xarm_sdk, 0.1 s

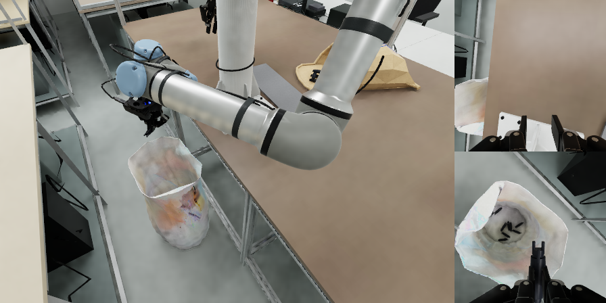R -394 13 49, -20 17 -97, -60 76 26, 12. L 9 245 235, -26 2 -97, 96 12 -25, 33. Camera -474 -682 634, 34 57 -75, 85 -52 -2
right.set_servo_cartesian([-393.9, 13.2, 48.9, 165.2, -3.0, -140.7])
right.set_gripper_position(112)
left.set_servo_cartesian([9.4, 244.9, 235.4, -165.3, -2.9, 96.6])
left.set_gripper_position(317)

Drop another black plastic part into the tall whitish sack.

right.set_servo_cartesian([-393.9, 13.2, 48.9, 165.1, -3.1, -140.7])
right.set_gripper_position(34)
left.set_servo_cartesian([9.5, 244.8, 235.4, -165.3, -2.8, 96.6])
left.set_gripper_position(316)
